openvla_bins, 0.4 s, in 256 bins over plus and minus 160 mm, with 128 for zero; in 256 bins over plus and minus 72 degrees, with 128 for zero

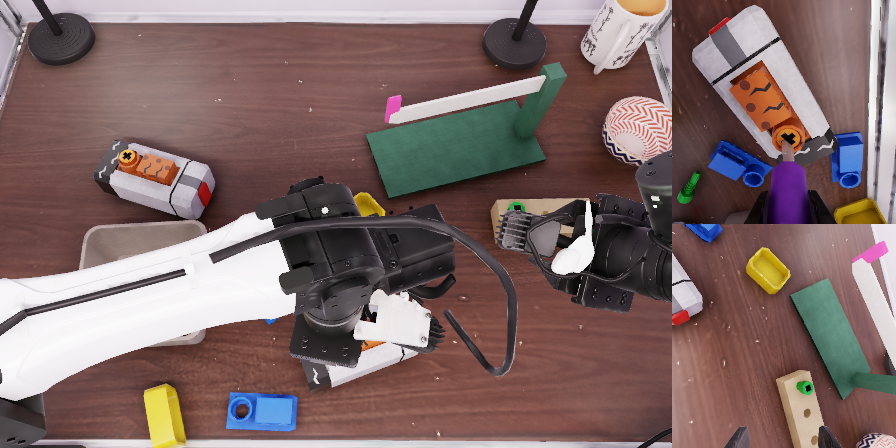R 220 17 560, -40 -13 91, 22 -97 -4, 41. L -2 117 589, 2 42 91, -19 89 -41, 22. Camera 723, 0 -43 -90

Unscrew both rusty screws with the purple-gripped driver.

128 128 128 128 128 128 111 130 132 138 127 126 130 0
